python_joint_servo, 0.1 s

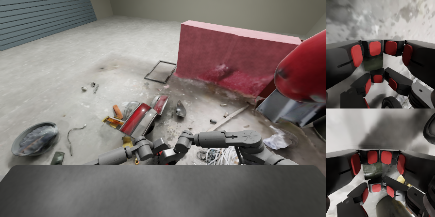R joints 146 -100 -27 50 94 -43 39, 335 -2 11, -17 29 -94, -32 89 33, 1. L joints -98 -107 150 -58 2 57 -85, 458 -7 9, 17 -30 -94, 31 -89 34, 0. Torso joints 56. Base. Camera 136 2 995, 64 0 -77, 0 -100 0
right.servo_j([2.544, -1.742, -0.479, 0.879, 1.638, -0.745, 0.678])
right.gripper.move(0.001)
left.servo_j([-1.717, -1.873, 2.617, -1.007, 0.028, 0.993, -1.475])
left.gripper.move(0.000)
torso.move(0.056)
base.move(0.000, 0.000, 0.000)

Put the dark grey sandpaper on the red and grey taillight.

right.servo_j([2.563, -1.721, -0.482, 0.935, 1.614, -0.740, 0.722])
right.gripper.move(0.000)
left.servo_j([-1.713, -1.875, 2.622, -1.032, 0.030, 1.019, -1.485])
base.move(0.000, 0.000, 0.001)
